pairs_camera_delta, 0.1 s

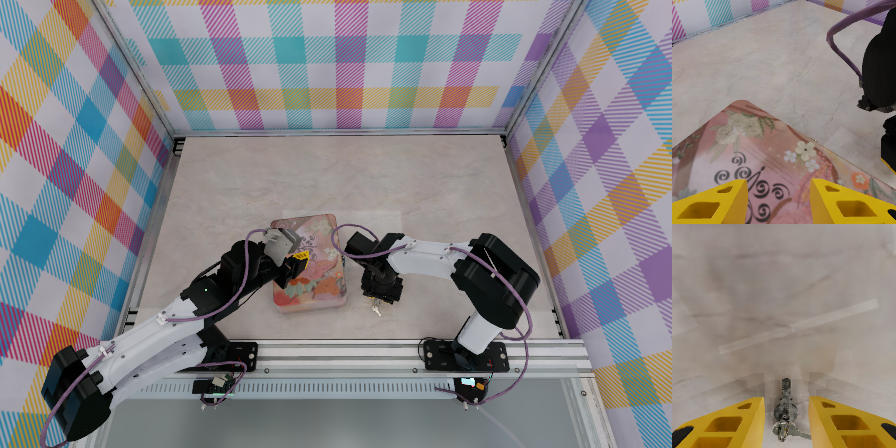R 114 192 970, 1 55 83, 94 27 -19, 23. L -87 61 864, 66 -36 66, 70 61 -37, 31. Camera 959, -1 -50 -87

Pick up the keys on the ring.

R: position x=+0 y=+1 z=+5 rotation rx=+0.5 ry=-0.3 rz=+0.1 grip=-1 | L: grip=-1
